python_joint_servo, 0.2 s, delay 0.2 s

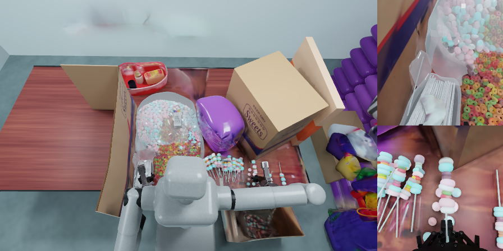R joints -9 102 -69 -106 91 -23 -4, 226 -487 86, 56 4 -83, 5 -100 -1, 3. L joints 62 11 4 -132 -23 20 29, 211 276 107, 67 22 -71, 30 -95 0, 70. Camera -140 4 1467, 48 -1 -87, 1 -100 2
right.servo_j([-0.152, 1.774, -1.212, -1.845, 1.590, -0.403, -0.073])
right.gripper.move(0.003)
left.servo_j([1.080, 0.193, 0.076, -2.312, -0.393, 0.356, 0.501])
left.gripper.move(0.070)

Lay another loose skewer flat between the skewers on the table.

right.servo_j([-0.151, 1.648, -1.202, -1.382, 1.694, -0.364, 0.276])
right.gripper.move(0.000)
